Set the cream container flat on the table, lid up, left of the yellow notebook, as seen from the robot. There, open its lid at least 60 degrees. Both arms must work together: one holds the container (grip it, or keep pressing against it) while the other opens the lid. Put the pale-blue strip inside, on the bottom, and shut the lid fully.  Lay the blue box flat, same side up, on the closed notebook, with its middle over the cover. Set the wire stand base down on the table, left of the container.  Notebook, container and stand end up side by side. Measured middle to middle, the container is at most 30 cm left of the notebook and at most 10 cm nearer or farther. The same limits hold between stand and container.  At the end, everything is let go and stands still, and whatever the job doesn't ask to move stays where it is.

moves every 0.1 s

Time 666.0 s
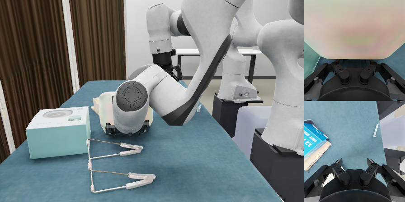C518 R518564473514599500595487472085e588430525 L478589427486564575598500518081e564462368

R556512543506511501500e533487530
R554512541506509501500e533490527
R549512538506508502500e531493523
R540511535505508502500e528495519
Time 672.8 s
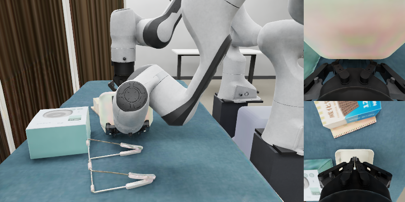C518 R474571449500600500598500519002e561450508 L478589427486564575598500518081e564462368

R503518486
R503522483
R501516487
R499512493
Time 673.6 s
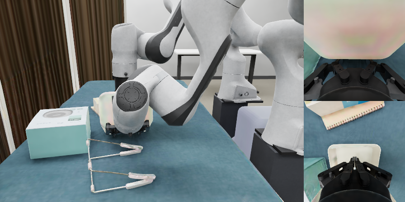C518 R476582443500600500598500519002e557457503 L478589427486564575598500518081e564462368

R500506498
R499507498
R499509498
R499507497
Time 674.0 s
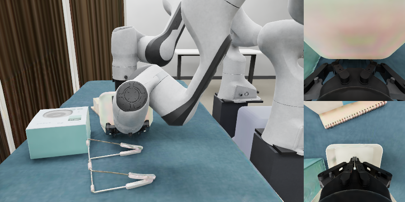C518 R476585443500600500598500519002e556458502 L478589427486564575598500518081e564462368

R500504498
R500502498
R500502499500500500517
R500502499500500500517
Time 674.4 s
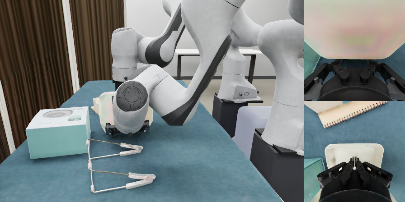C518 R476586442500600500598500519008e556459502 L478589427486564575598500518081e564462368

R500501499500500500515
R500501499500500500506
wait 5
R500495500 L501497495
R500491500 L503494491
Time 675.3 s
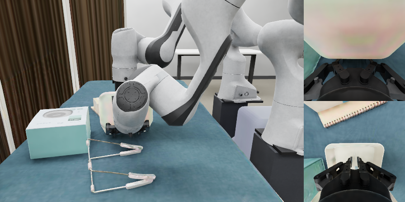C518 R476585442499600500598501519018e556459502 L478589426486564575598500519081e565462368

R500480501 L506486482
R501474503 L510479480
R500473510 L508471486499501500500
R499477517 L506467494497501499500
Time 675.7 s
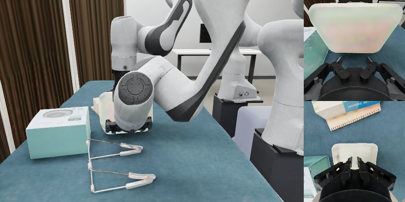C518 R475575444499600500598501519018e559454505 L480581418485565575598500519081e571456369

R496483526500500499507 L503464503496501499500
R496485529500500499507 L502463505496500499500
R496486531500500499509 L502465507496500499500
R497486530 L503468508496500498500
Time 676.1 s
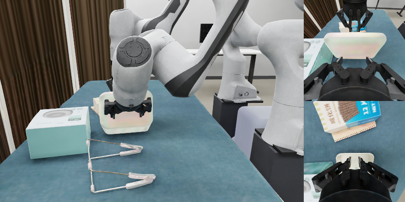C518 R473569456500600501598500519027e561449510 L480567419486570570598501519081e576445378

R497486530499500500508 L500476519495500498500
R496486530 L498484527494500498500
R496487530499500500507 L497497534493500498500
R496487529 L495502536493500498500
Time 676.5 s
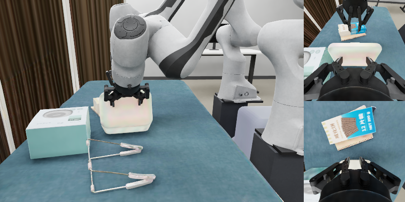C518 R470564468499600500598501518036e563444516 L478562429487576564598500519081e576440387

R497487528500499499506 L496508533493500498500
R497487527 L496513531493501498500
R499491519 L496519527493501499500
R500494512 L496522526493500499500
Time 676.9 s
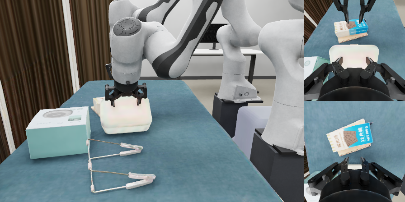C518 R469559477500600501598500519041e565442520 L476568441489582557598500519081e571442391

R502498504 L497522519494500498500
R501499501 L498520515494500498500
L498510507497500499500
L500505504497500500500
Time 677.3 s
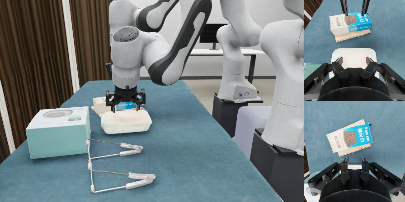C518 R469559478500600501598500519041e565441520 L475575446490585551598500519081e565445394

L501502502497501499500
L502496498
L502489497
L503485493
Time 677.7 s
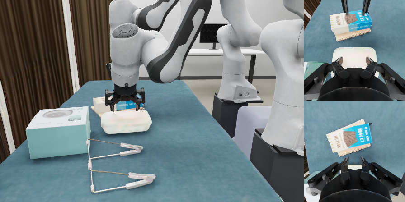C518 R469559478500600500598500519041e565441520 L475573444491587549598500519081e566444396

L504489496
L504493499
L504493499
L504491498
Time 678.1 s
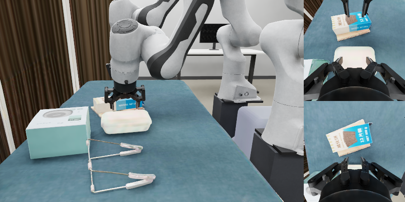C518 R469559478500600500598500519041e566441520 L475571443491587549598500519081e568442396

L504491498
L504492499
L504495501
L503497502
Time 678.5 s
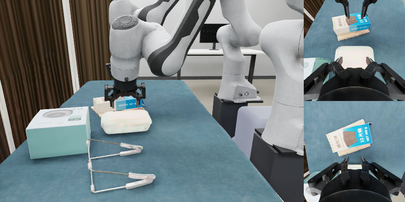C518 R469559478500600500598500519041e566441520 L475569442491587549598500519081e570441396

L503499503
L502498502
L502498502
L502498502
L502499502
hold
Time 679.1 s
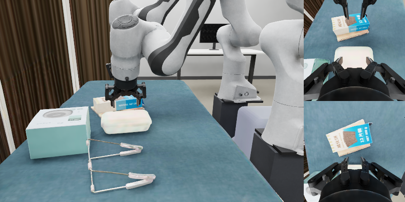C518 R469559478500600500598500519041e566441520 L476568442491587549598500518081e570440397

hold
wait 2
R506496505500500500510 L504493496
R512492509500500500510 L509487492
R519487514500500500520 L514481487
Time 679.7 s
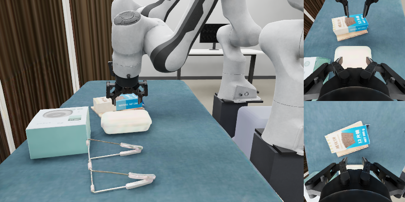C518 R472557480500600500598500519051e568439522 L478565440491587549598500518081e573438398

R520486514500500500513 L515480488
R513492509500500500512 L510488493
R510494507500500501516 L508489494
R509495507500500501512 L508491494
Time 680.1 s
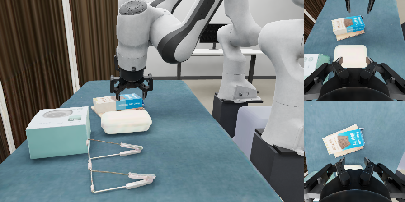C518 R478553484500600500598500519071e574435525 L482559437491587549598500518081e580434402

R511493509500500500509 L509488492
R508493508 L507490494
R505496505500500500509 L505493498
R505497503500500501509 L504495497
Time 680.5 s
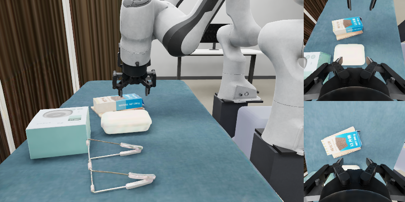C518 R481551487500600500598500519082e578433527 L485556434491587549598500518081e585431405

R506496503500500501506 L504495496
R505496504 L504494496
R504497504 L504494497
R503498504 L504495498
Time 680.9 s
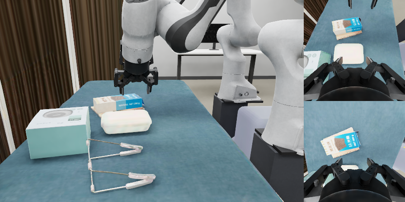C518 R483549488500600499598500519085e581431528 L486553433491587549598500518081e587430408

R502499502 L502498499
hold
hold
hold
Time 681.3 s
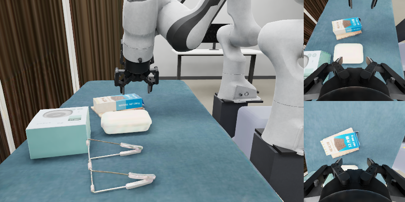C518 R484549489500600500598500519085e582431529 L486553433491587549598500518081e588430408

hold
hold
hold
hold
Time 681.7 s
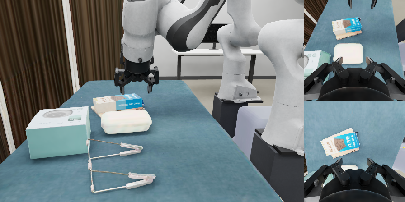C518 R484549489500600500598500519085e582431529 L486553433491587549598500518081e588430408

hold
hold
hold
hold
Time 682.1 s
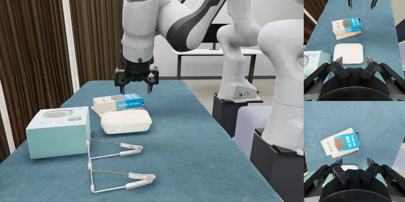C518 R483549489500600500598500519085e581431529 L486553433491586549598500518081e588430408

hold
hold
hold
hold
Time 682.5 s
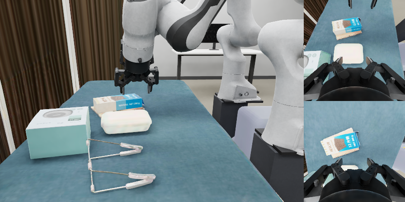C518 R483549489500600500598500519085e581431529 L486553433491587549598500518081e588430408

done
